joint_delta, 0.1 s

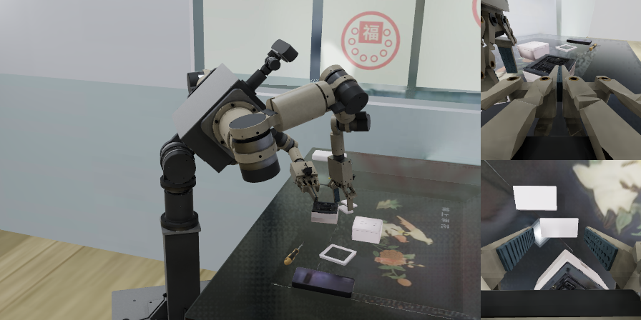R joints 60 100 120 69 -49 36 41, 575 -151 22, 17 4 -98, 26 -97 0, 68. L joints -139 -107 150 -98 -34 51 38, 476 -130 53, -1 -96 -27, -100 1 -1, 0. Base. Camera -158 -1862 856, 20 92 -34, 98 -21 0

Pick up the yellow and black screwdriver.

R507498506501502508497499 L498501499502499503498500 B500500500
